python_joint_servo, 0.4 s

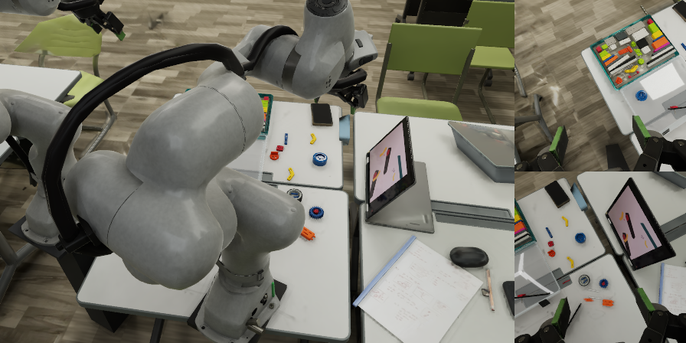R joints -3 -63 -8 -161 -3 126 -6, 345 -363 393, 47 1 -88, 0 -100 -1, 87. L joints 4 -63 5 -160 0 127 9, 355 354 405, 50 -1 -87, -1 -100 1, 88. Camera -476 -591 962, 64 34 -69, 48 -88 0
right.servo_j([-0.058, -1.105, -0.145, -2.809, -0.054, 2.195, -0.106])
right.gripper.move(0.087)
left.servo_j([0.076, -1.094, 0.094, -2.794, 0.008, 2.222, 0.166])
left.gripper.move(0.088)

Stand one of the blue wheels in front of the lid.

left.servo_j([0.072, -1.012, 0.058, -2.785, 0.047, 2.258, 0.251])
